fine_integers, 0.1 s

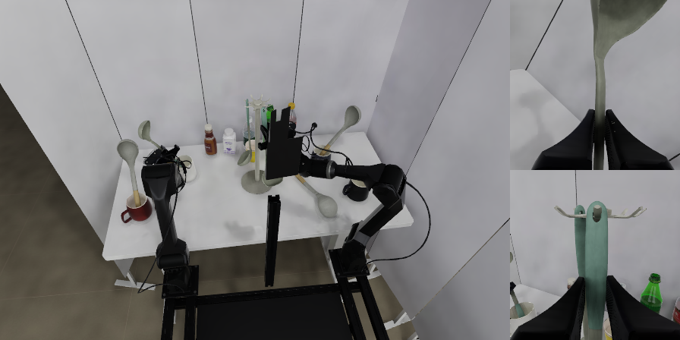R 338 -37 346, 90 43 5, 43 -90 1, 19. L 498 379 146, 95 31 -6, 28 -76 59, 9. Camera -544 105 1044, 69 -8 -71, -12 -99 0
33836,-3717,34621,-19285,-4446,-20240,1873,49781,37911,14600,19056,9787,19905,861

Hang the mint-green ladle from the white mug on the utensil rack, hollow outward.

34626,-3574,34709,-18357,-4240,-21020,0,49768,37914,14596,19074,9787,19910,0
